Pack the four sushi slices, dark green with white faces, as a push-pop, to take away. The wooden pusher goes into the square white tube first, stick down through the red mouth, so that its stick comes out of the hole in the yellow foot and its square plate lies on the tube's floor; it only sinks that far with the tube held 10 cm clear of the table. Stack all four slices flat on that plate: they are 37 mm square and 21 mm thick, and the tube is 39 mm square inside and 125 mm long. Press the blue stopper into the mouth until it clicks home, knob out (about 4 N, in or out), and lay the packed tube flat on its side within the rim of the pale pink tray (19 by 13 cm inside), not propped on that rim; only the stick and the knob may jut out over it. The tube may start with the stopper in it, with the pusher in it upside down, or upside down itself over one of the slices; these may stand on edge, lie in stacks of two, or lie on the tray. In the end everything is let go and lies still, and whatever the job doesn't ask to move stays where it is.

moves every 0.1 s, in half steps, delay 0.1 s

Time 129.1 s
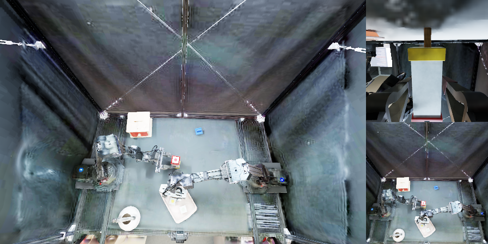C563 R489775259494594466403502523053 L496763311598509485515500599043

R507506490
R507506490
R507506491
R504504495
hold
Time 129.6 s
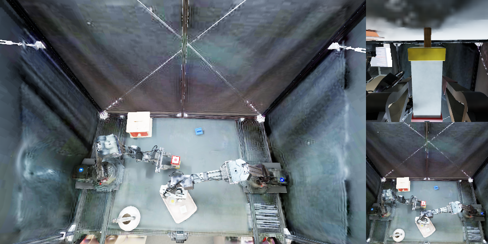C563 R489776257495594466403503522053 L496763311598509485515500599043

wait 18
R501506498
R501514498500502500500
R501516498
R503520497
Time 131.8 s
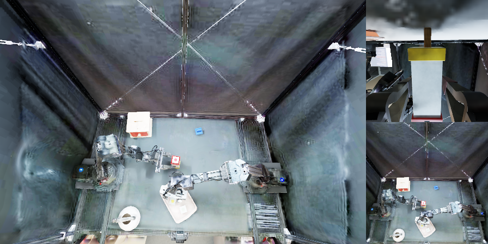C563 R489777257495594466403503522053 L496763311598509485515500599043

R504520495
R503518497498502499500
R502512499
R502508499
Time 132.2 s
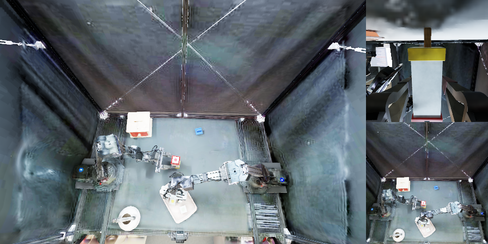C563 R490780257494594465403503523053 L496763311598509485515500599043

R502504501
hold
hold
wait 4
R498500499500500500460
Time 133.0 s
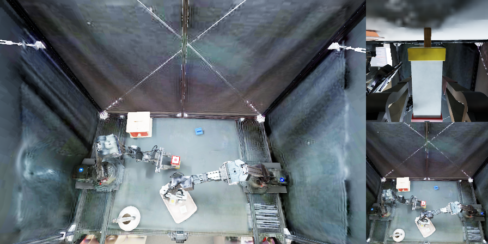C563 R490780256494593465403503524053 L496763311598509485515500599043

R499500502500500500460
R499500502501500498460
R500500500500500500465
R498498501500500500465
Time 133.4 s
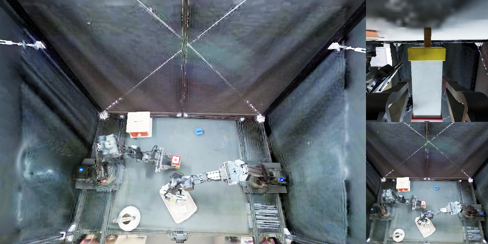C563 R490781256494593465403503524036 L496763311598509485515500599043

R498498499500500500465
R498484499 L500494500
R496470499 L501488498
R496460501 L500478500
R494452500 L501472498
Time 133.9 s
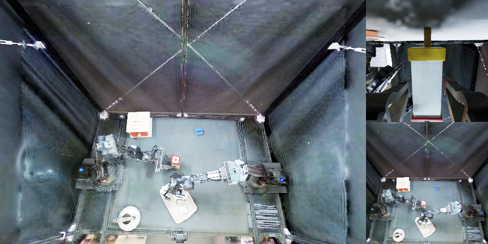C563 R491780256497594465403505523036 L496762311598509485515500599043

R491426504 L501474498
R491402510500500506490 L502476499
R490390512500500508490 L501482498
R492390523500500508490 L501488498
